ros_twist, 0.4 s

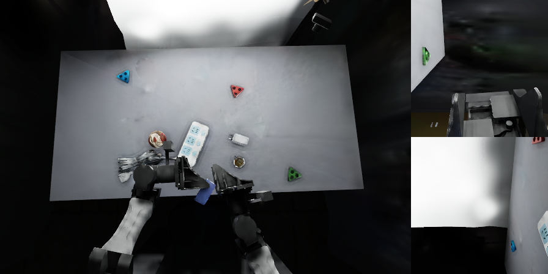R 446 -34 181, 98 20 -7, -8 3 -100, 74. L 396 -6 163, 6 -100 0, 2 0 100, 55. Camera 437 -7 910, 15 0 -99, -1 -100 0

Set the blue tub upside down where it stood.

right_twist: {linear: {x: -0.047, y: -0.010, z: -0.024}, angular: {x: -0.03, y: -0.06, z: -0.04}}
right_gripper: {position: 0.074}
left_twist: {linear: {x: 0.000, y: 0.000, z: 0.000}, angular: {x: 0.00, y: 0.01, z: 0.00}}
left_gripper: {position: 0.015}
